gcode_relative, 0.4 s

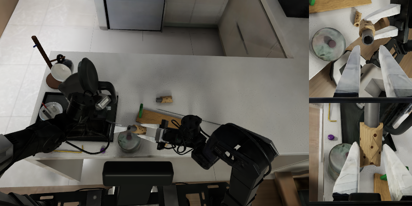R 257 -22 188, 28 92 -28, 91 -16 38, 30. L 245 51 245, 25 -75 -61, -50 -64 58, 24. Camera -5 -3 871, 48 -9 -87, -2 -100 9

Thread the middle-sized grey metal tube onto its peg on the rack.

T1 G91 G1 X0.0 Y-0.6 Z0.7 A0.1 B-0.2 C-0.1 S28.0
T2 G91 G1 X0.8 Y-1.0 Z-0.5 A0.0 B0.0 C0.0 S24.1
